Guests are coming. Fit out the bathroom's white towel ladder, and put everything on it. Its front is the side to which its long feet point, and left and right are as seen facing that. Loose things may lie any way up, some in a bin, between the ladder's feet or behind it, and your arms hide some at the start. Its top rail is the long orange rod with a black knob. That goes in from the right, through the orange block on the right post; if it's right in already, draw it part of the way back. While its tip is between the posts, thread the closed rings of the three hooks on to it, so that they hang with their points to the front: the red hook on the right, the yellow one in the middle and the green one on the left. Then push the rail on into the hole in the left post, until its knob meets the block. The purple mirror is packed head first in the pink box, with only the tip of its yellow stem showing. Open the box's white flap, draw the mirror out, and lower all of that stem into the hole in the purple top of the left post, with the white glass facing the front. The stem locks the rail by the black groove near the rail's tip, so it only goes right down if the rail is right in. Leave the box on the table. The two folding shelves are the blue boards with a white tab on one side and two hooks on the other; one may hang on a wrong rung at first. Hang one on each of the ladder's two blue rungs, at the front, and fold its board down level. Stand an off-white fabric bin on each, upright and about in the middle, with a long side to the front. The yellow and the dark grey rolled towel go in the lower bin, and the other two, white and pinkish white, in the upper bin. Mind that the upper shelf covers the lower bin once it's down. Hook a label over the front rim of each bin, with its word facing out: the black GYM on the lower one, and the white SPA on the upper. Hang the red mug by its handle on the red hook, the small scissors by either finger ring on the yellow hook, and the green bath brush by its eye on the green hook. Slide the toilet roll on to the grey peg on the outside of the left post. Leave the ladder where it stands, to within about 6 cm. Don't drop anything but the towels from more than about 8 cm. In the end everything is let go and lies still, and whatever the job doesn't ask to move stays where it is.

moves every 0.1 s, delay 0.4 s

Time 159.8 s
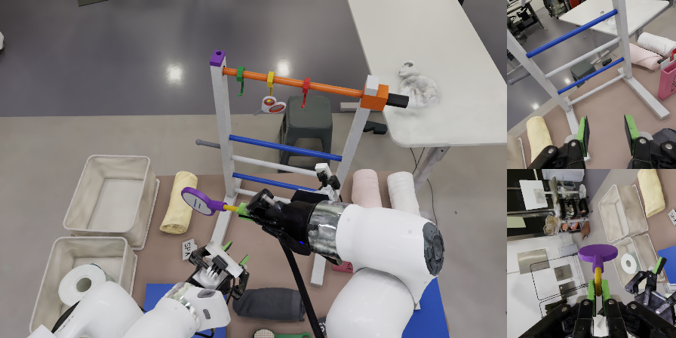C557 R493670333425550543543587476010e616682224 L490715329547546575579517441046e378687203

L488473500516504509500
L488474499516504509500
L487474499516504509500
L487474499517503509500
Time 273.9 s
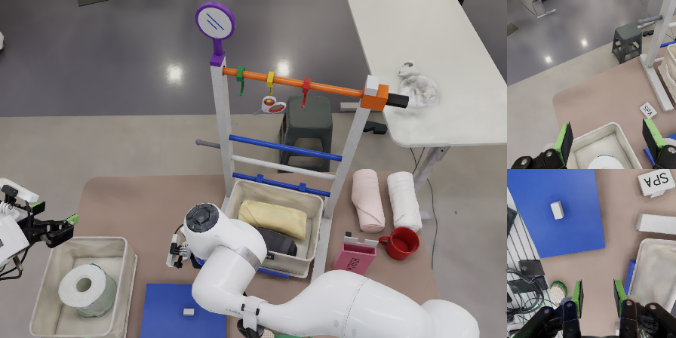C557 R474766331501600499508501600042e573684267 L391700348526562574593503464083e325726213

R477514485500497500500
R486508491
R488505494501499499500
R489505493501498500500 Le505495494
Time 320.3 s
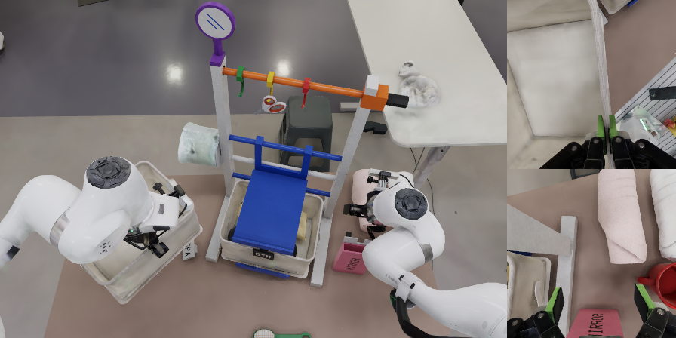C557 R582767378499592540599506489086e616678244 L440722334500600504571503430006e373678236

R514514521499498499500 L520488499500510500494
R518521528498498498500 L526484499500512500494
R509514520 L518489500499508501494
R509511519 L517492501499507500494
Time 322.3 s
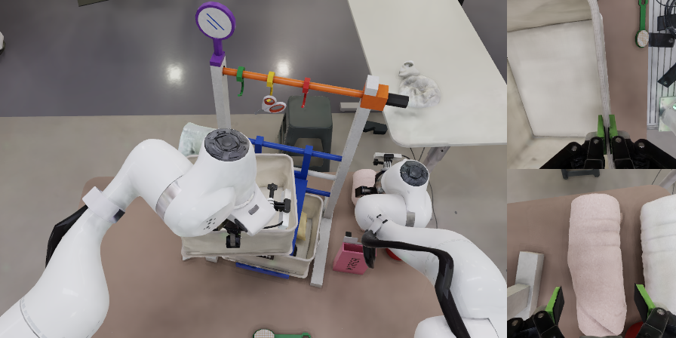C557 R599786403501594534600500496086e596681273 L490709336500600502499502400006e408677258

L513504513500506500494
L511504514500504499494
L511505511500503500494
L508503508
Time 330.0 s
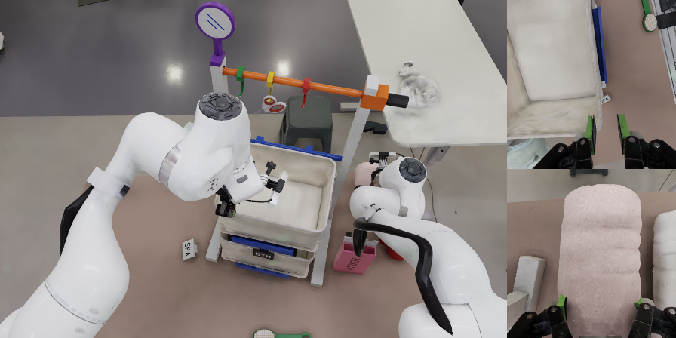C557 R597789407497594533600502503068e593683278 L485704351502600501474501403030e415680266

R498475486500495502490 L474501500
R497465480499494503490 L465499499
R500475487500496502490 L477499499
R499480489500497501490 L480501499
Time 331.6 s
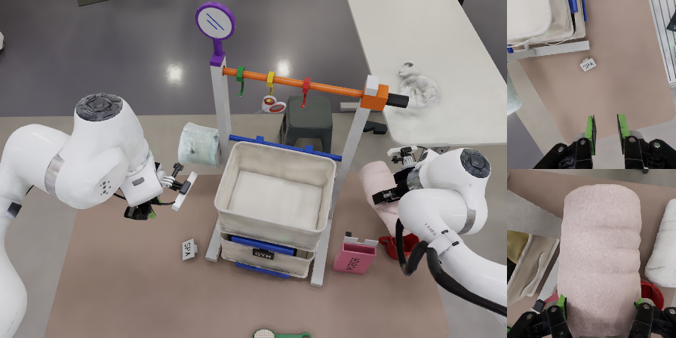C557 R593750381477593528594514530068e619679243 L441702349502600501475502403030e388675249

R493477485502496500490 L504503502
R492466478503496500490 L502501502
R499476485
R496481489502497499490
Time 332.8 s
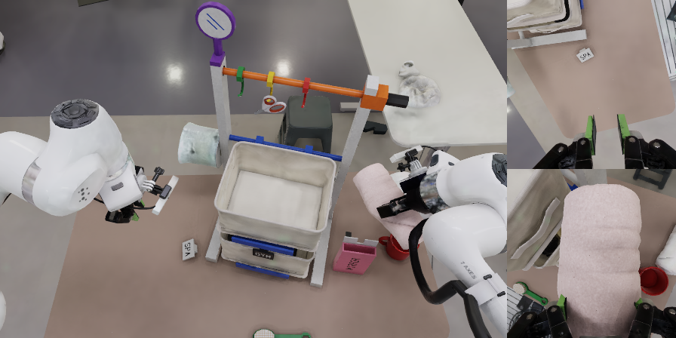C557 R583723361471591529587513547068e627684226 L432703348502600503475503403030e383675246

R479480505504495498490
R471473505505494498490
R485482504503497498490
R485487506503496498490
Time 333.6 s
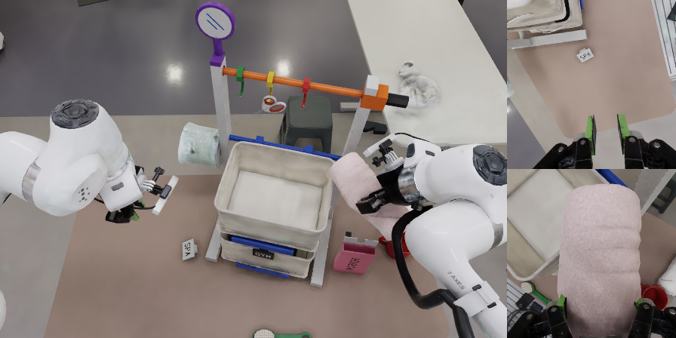C557 R567708360470589534580504560068e625683229 L432703348502600503475504403030e383675246

R478489511505492497490
R467489515506491495490
R481492511504496497490e485495511
R483492511504495497490
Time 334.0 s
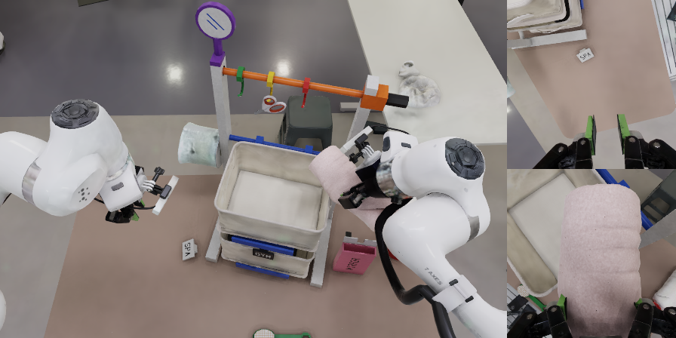C557 R556704363471589536574496568068e621680235 L432703348502600503475504403030e383675246

R478491512505491495490
R469493515505491495490
R471495517505491494490
R475494516506489494490
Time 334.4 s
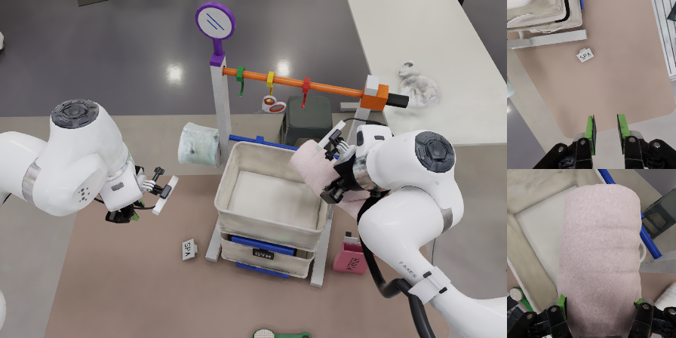C557 R545702368472588539565488575068e616678241 L432703348502600503475504403030e383675246

R477494513505491495490
R476497515505492495490
R475498516506490493490
R477498513505491495490
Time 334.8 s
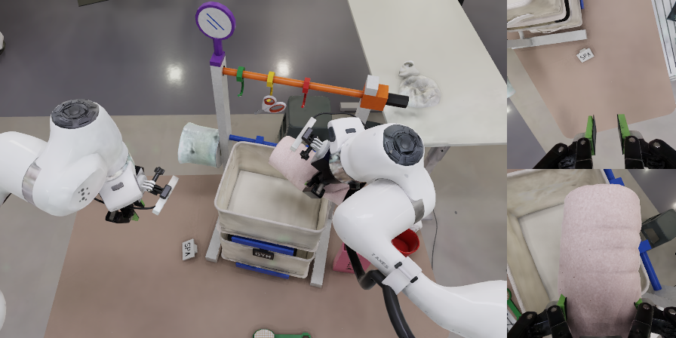C557 R535701372473587540554479582068e610677246 L432703348502600503475504403030e383675246

R477502514505491495490
R478504515505490494490
R477505514504492495490
R488515511503496498490
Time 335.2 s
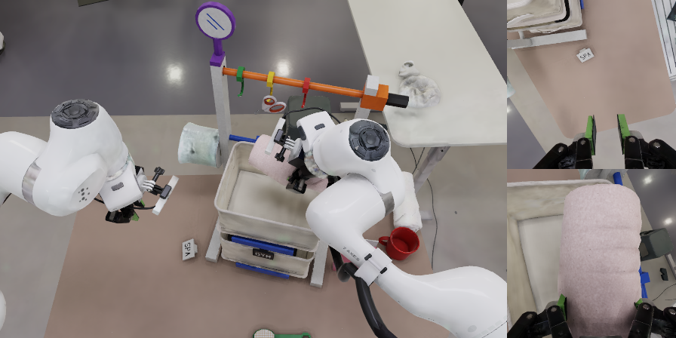C557 R522702378475587543537468587068e602677253 L432703348502600503475504403030e383675246

R500523506
R503517502
R501517502
R501521502
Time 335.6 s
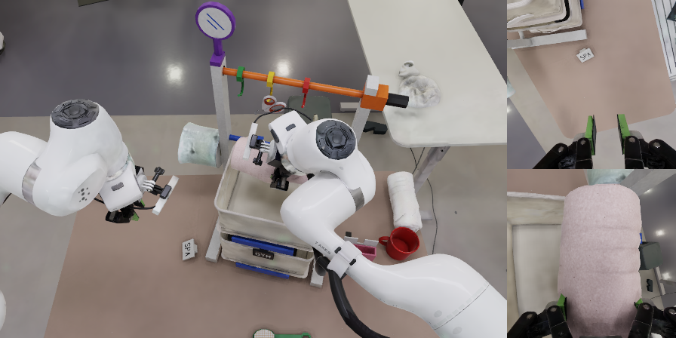C557 R513706383476587544523461589068e596677258 L432703348502600503475504403030e383675246

R502519503
R502518504
R502520503
R501518502
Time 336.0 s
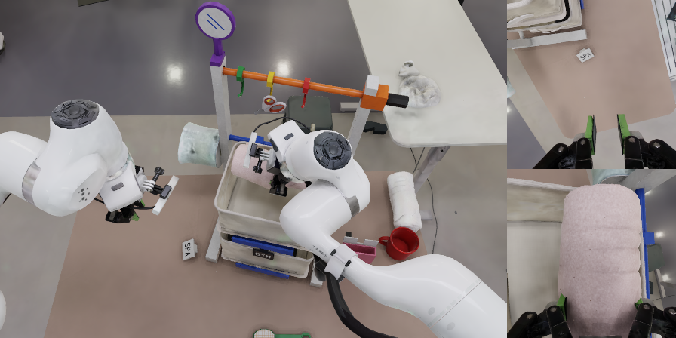C557 R513717384475586544522461589068e597677258 L432703348502600503475504403030e383675246

R501515504
R502512503
R502519503
R500509504
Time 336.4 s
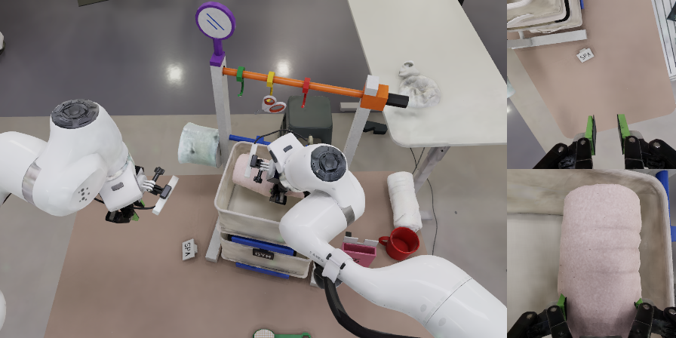C557 R513726385475586544522461589068e597677258 L432703348502600503475504403030e383675246

R500504503
R501504503
R501508503
R501505504
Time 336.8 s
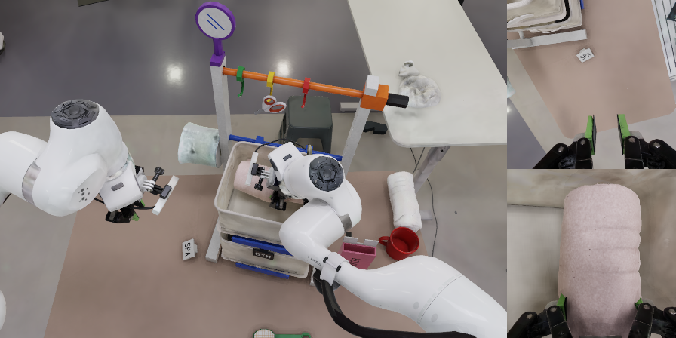C557 R513736385475586544522460589068e597677258 L432703348502600503475504403030e383675246

R501502503
R501502503
R500503503
R500503503
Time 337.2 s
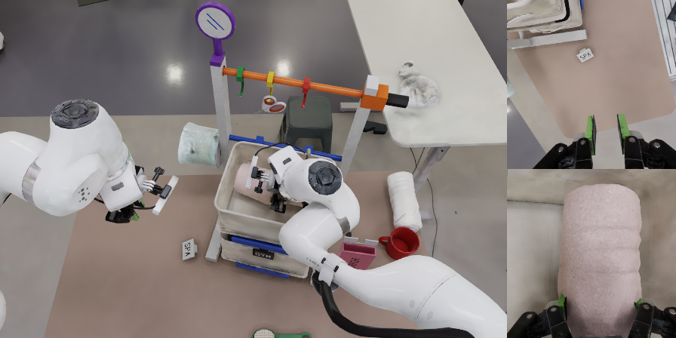C557 R513740386475586544522460589068e596677259 L432703348502600503475504403030e383675246

R501503502
R501501502
hold
hold
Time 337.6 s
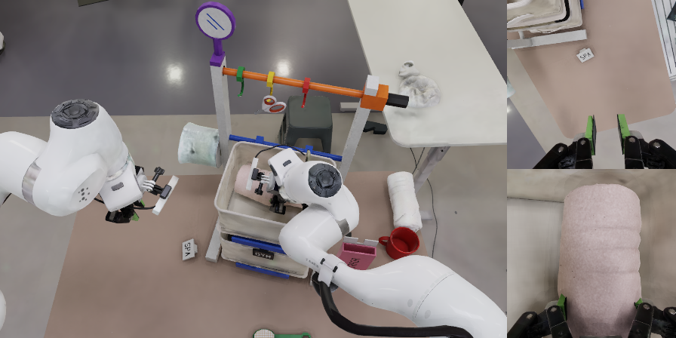C557 R513742386475586545522460589068e596678259 L432703348502600503475504403030e383675246

hold
R501500501500500499514
R501500501500500499513
R500500501500500499513
R500499501500500500507
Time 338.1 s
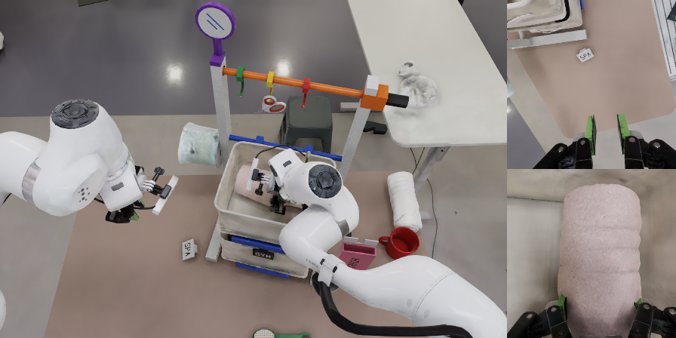C557 R513742386475586545522460589068e596678259 L432703348502600503475504403030e383675246

R499496501
hold
hold
hold
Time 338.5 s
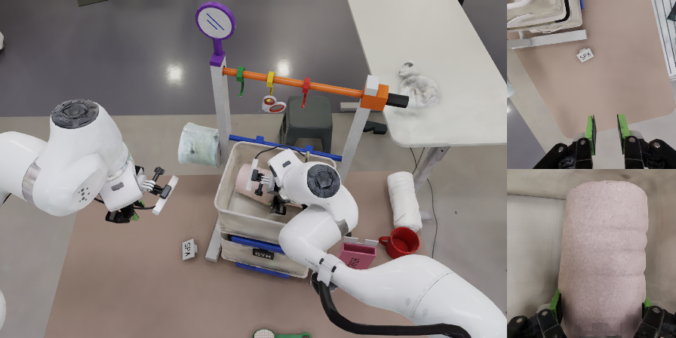C557 R514743387476586545522460589081e596678260 L432703348502600503475504403030e383675246

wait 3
R504485492
R508471484
R512461478
R512465480
R510468483
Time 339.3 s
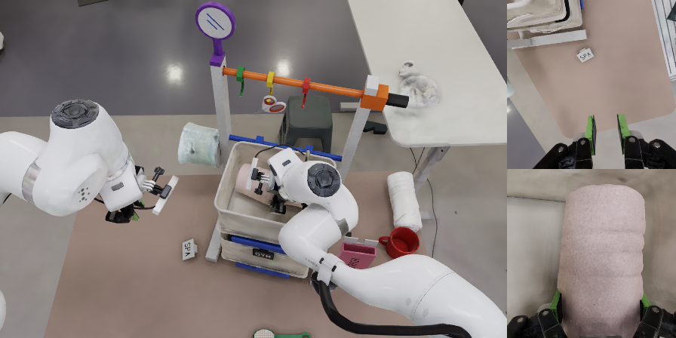C557 R513742387475586545522460589080e595678260 L432703348502600503475504403030e383675246

R511467483
R524466488500506503506
R536467494499512506506
R539475499499512505505
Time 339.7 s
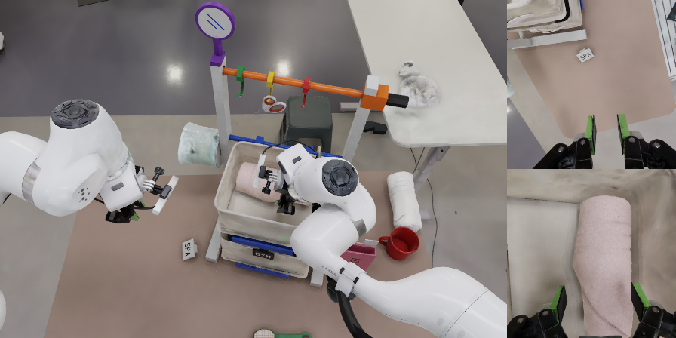C557 R518726378475586545522460589080e604677252 L432703348502600503475504403030e383675246

R532482499498510504500
R529485501499510505500
R520490501500506503500
R522495498499506503500
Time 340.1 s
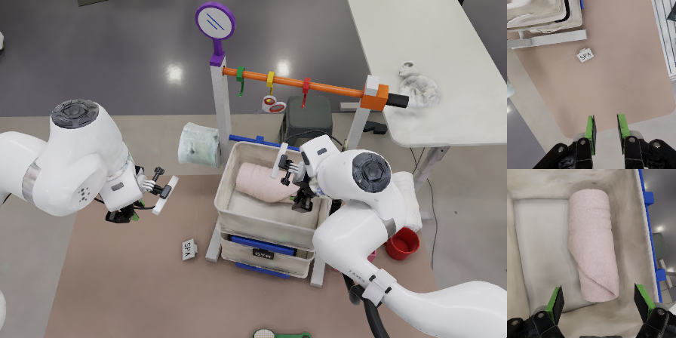C557 R527713374475585546531462587086e610677246 L432703348502600503475504403030e383675246

R527499500498510504500
R537495501498511505500
R523496498499506503500
R520505500499506502500
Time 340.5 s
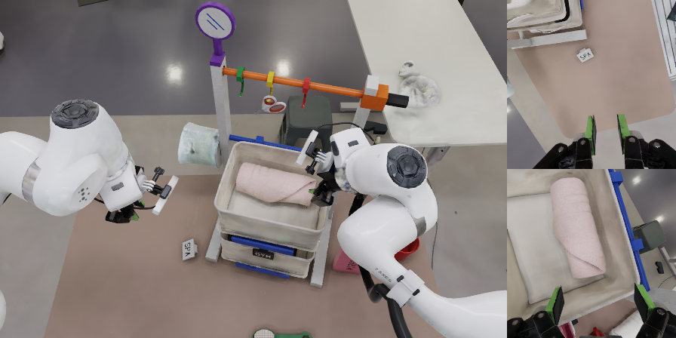C557 R539706374475584548544466583086e614678242 L432703348502600503475504403030e383675246

R526512503499509502500
R537512504499511503500
R522506501500506503500
R518511503499506502500
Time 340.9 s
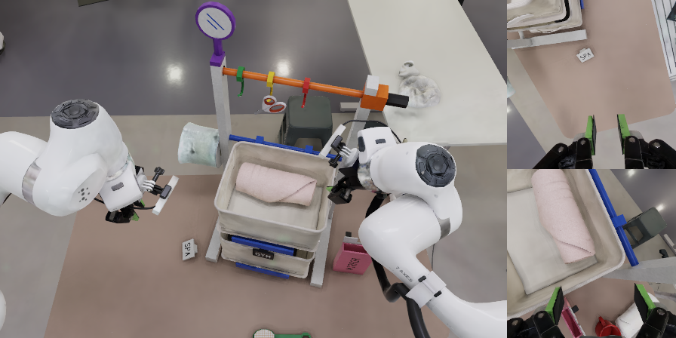C557 R551704374476584549556471578086e618679238 L432703348502600503475504403030e383675246

R522517506498508502500e496500495
R532521508498510502500
R518512505500506501500
R514514506499506501500
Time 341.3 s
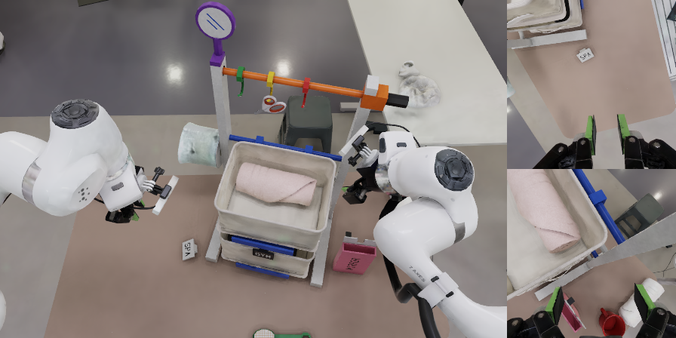C557 R563709375479585549567476570086e620680234 L432703348502600503475504403030e383675246

R520519508498508502500
R529525512498509501500
R516515508499506501500
R513515508499506501500
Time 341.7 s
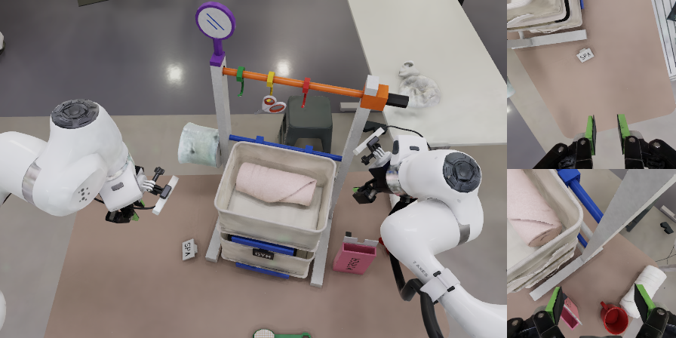C557 R572716377482586549575480563086e619680233 L432703348502600503475504403030e383675246

R518520511498508501500
R524528515498509501500
R514517510499506500500
R513515508499505501500
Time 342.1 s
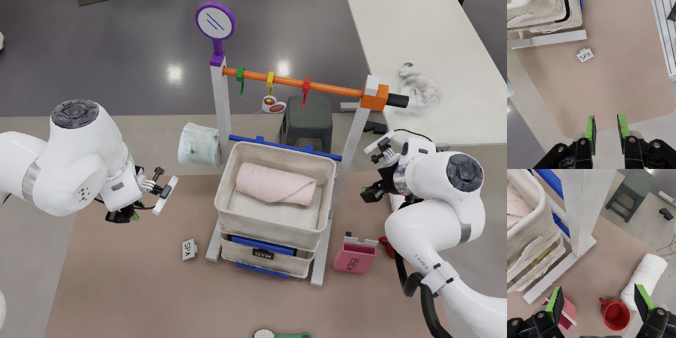C557 R580724380485587547582484555086e618680234 L432703348502600503475504403030e383675246

R518520509498508501500
R524528514497509501500
R513518510499505500500
R513515508499505501500
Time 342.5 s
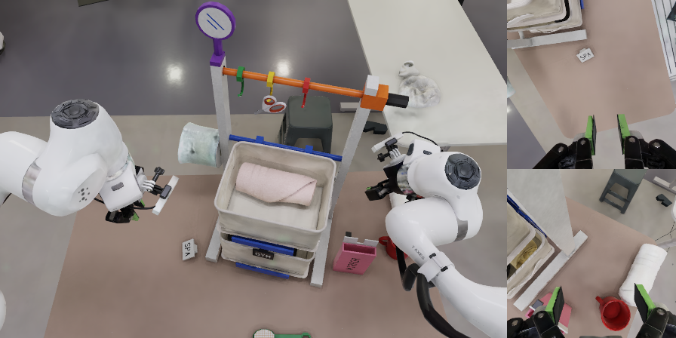C557 R587732384489588546587487547086e616679237 L432703348502600503475504403030e383675246

R518520509499507502500
R523529513498509501500
R512519510499506500500
R511516508499505501500
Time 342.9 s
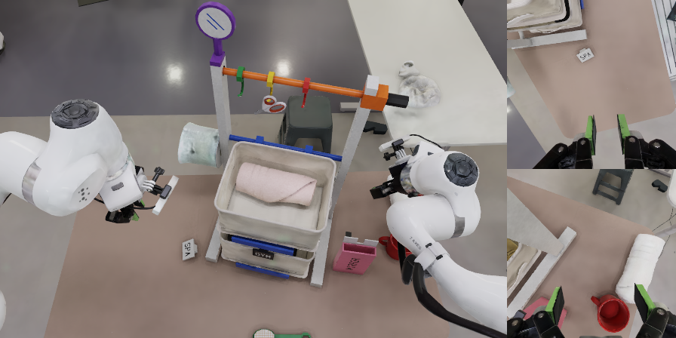C557 R594741388492590544592489538086e614678242 L432703348502600503475504403030e383675246

R518520508499507502500
R524529512498508501500
R513519510499505500500
R512516508499505501500
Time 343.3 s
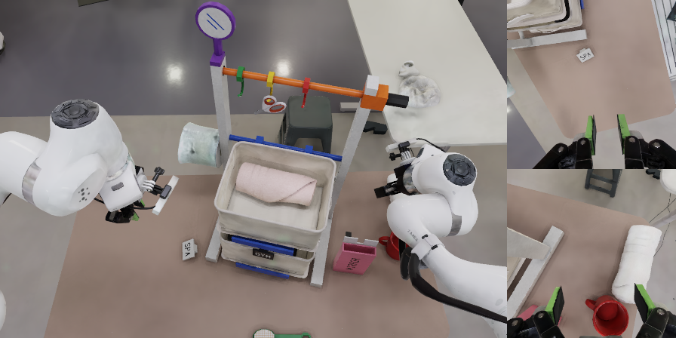C557 R601750391495591542595491530086e612677246 L432703348502600503475504403030e383675246

R518520508499508502500
R524530511498509501500
R513519509499505500500
R512516508499505501500
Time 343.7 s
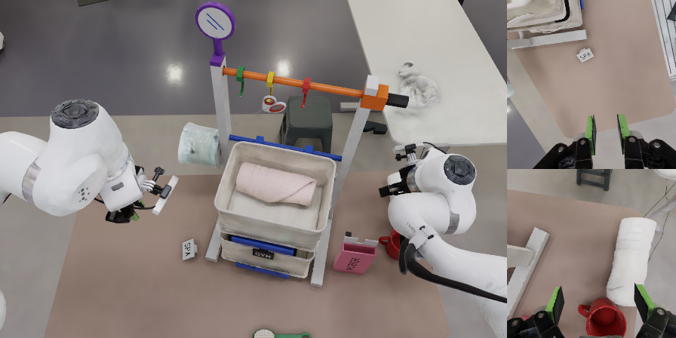C557 R608759395497592540598494521086e609677253 L432703348502600503475504403030e383675246

R517520507499507502500
R523529509499507501500
R513519509500505500500
R510512506499504501500
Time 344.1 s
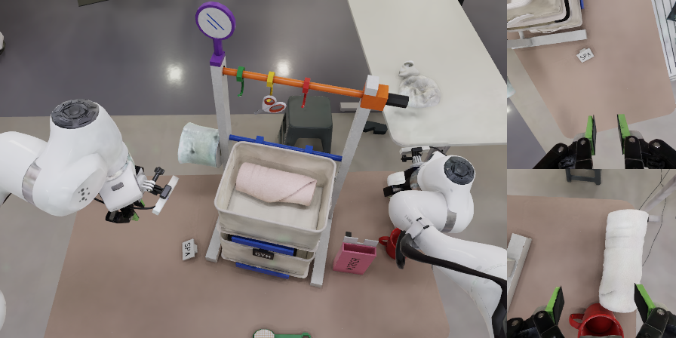C557 R615768398499593538599497511086e607678260 L432703348502600503475504403030e383675246

R511511504499504501500
R513515505499504500500
R508512505500503500500
R506508504
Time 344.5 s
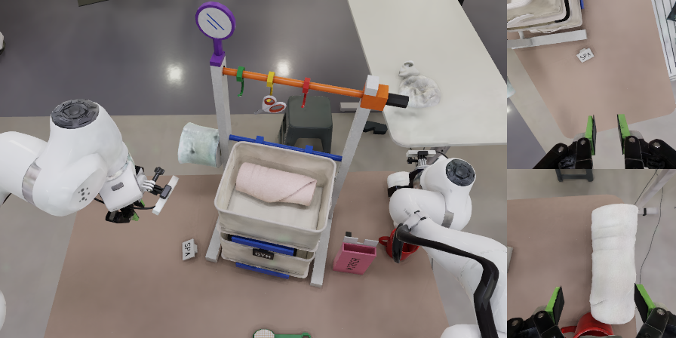C557 R621777400501593536600499502086e604679267 L432703348502600503475504403030e383675246

R507506503500502500500
R506506503
R505506503500502500500
R506506503
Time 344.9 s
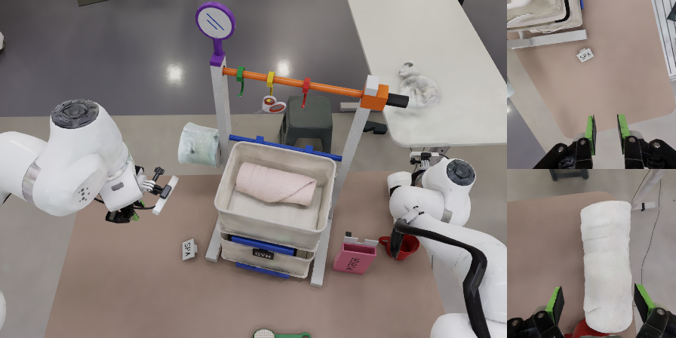C557 R625782401501594535600500497086e603680271 L432703348502600503475504403030e383675246

R507506503500502500500
R504504503
R501502502
hold
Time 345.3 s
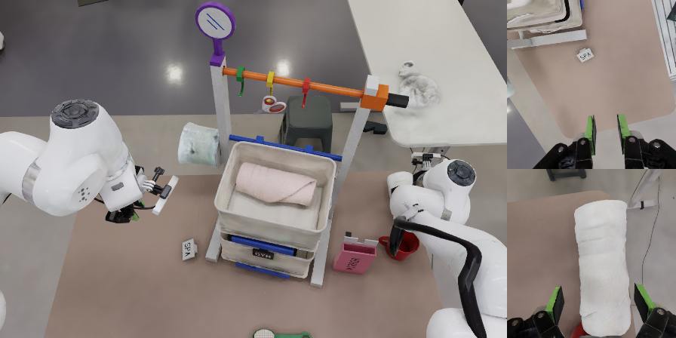C557 R627784402502594534600500495086e602681273 L432703348502600503475504403030e383675246

hold
hold
R502515503500499500500
R504529505500497500500
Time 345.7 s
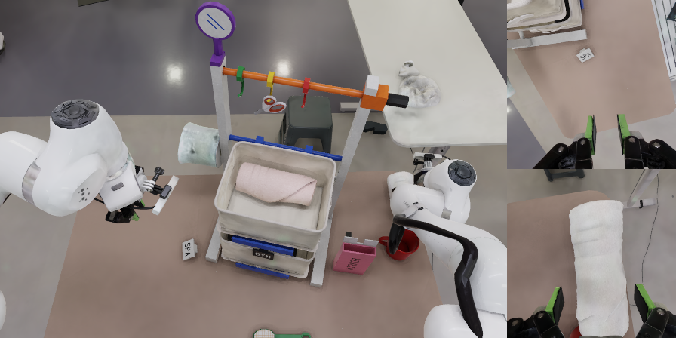C557 R628785403502594534600500493086e602681275 L432703348502600503475504403030e383675246

R504525505
R501517507
R499512507
R502519507
R502514506
R500508504
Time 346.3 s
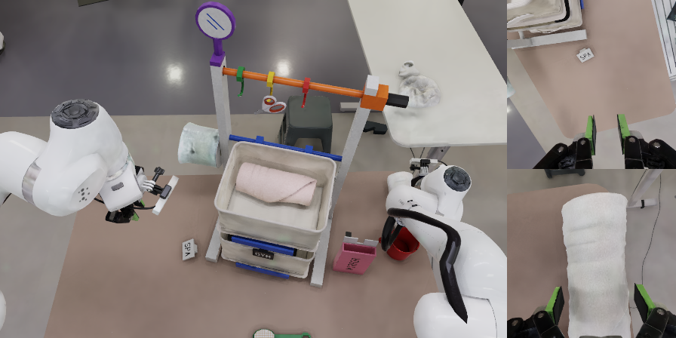C557 R629794404502594534600500496086e599684281 L432703348502600503475504403030e383675246

R501506503
R501509504
R501508505
R501506504
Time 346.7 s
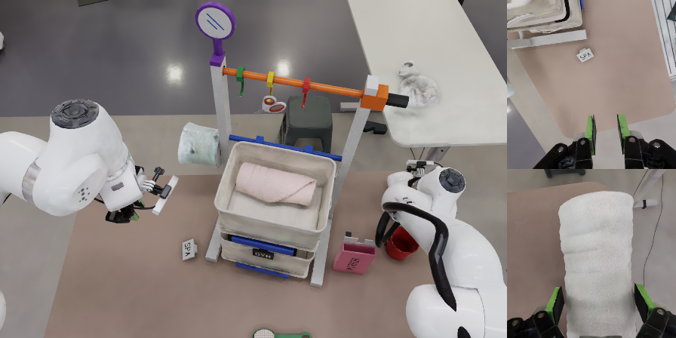C557 R629800406501594534600500496086e598686286 L432703348502600503475504403030e383675246

R502506503
R500507503
R500506503
R501503502
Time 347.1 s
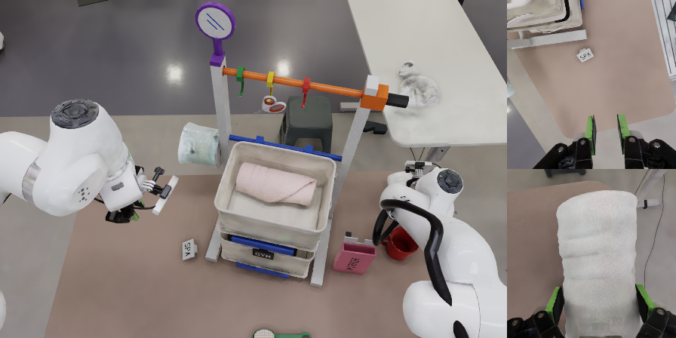C557 R629803407501594534600500496086e597687288 L432703348502600503475504403030e383675246

hold
R500500500501500500460
R500500500500500500460
R500500500500500500460
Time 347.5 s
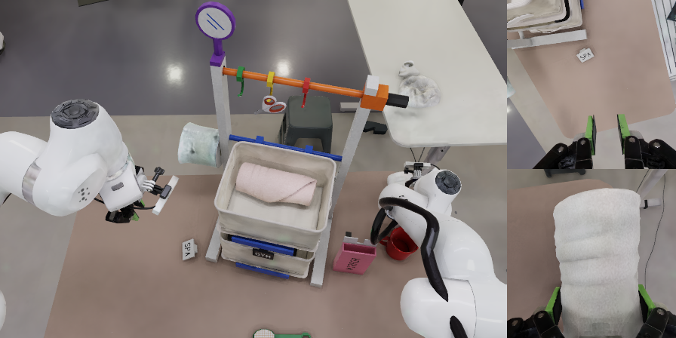C557 R629805408501594534600500496086e597689290 L432703348502600503475504403030e383675246

R500501499500500500460
R500502499500500500460
R500502499500500500460
R500502499500500500460
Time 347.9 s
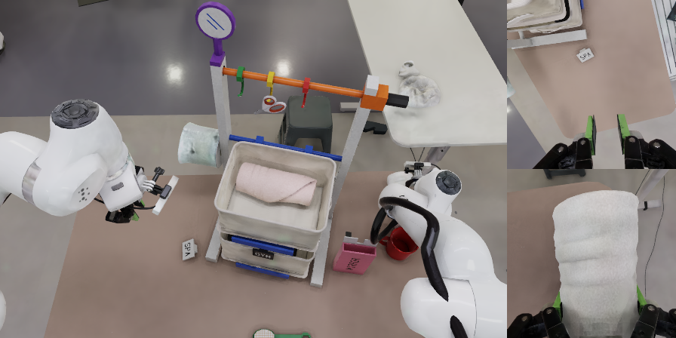C557 R629805409501594535600500496075e597689290 L432703348502600503475504403030e383675246

hold
hold
hold
hold
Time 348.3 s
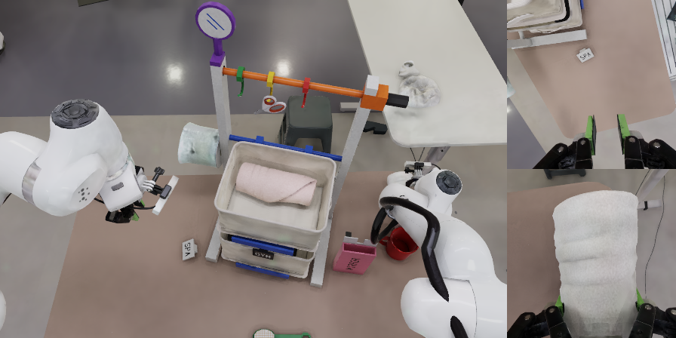C557 R629805409501594535600500496071e597688289 L432703348502600503475504403030e383675246

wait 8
R500487505
R500472510
R497457510499498500490
R495455504498496501490
R489454492498493502490
R484450483498490503490
R479448474498489504490
R480451473498489504490
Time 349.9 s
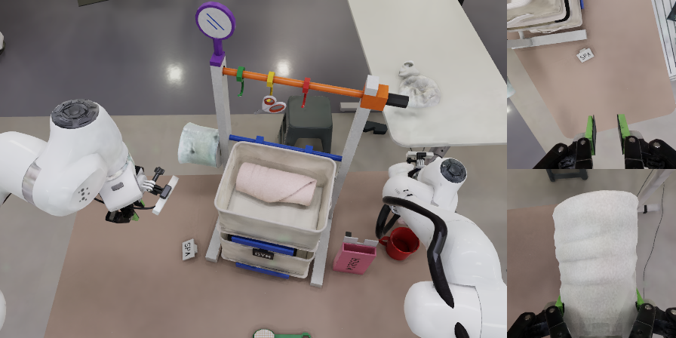C557 R628793412500594534600501498071e598686286 L432703348502600503475504403030e383675246

R480456472498489503490
R479456472498489503490
R478455470498490502490
R478456469498490502490
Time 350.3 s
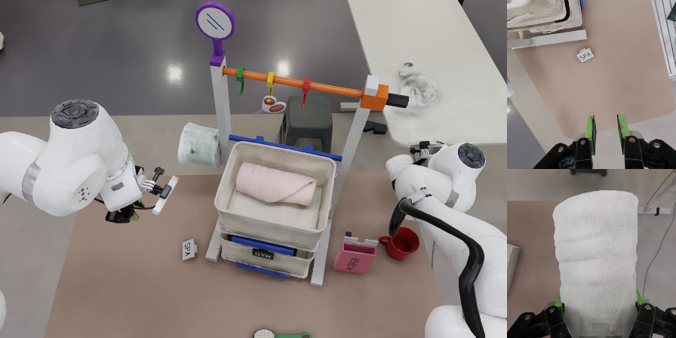C557 R621773404491595531599505513071e603681272 L432703348502600503475504403030e383675246

R478457469499490502490
R478457469499489502490
R478458468499489502490
R477459468499490502490
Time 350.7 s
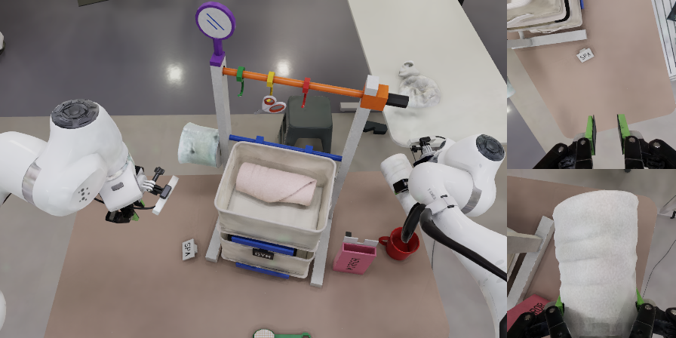C557 R613757394483595526596510527071e607678259 L432703348502600503475504403030e383675246

R476460468499490502490
R476459468499490502490
R473459470500489501490
R471460472500489501490
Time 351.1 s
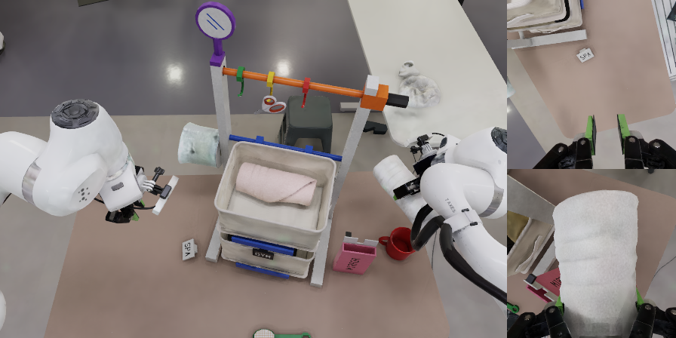C557 R602737379475595521589514544071e612678246 L432703348502600503475504403030e383675246

R466462476500489502490
R464462480500489502490
R466471489500490502490
R469478495500492501490
